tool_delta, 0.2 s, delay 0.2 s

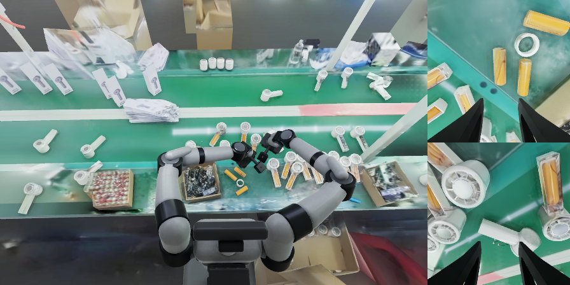R 302 1057 586, 16 97 20, -81 1 59, 39. L 153 1071 503, 0 100 -1, -69 -1 -72, 36. Camera 1196, 0 86 51, 100 -1 0

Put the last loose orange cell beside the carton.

R500500500500500500502 L499499474500499498500
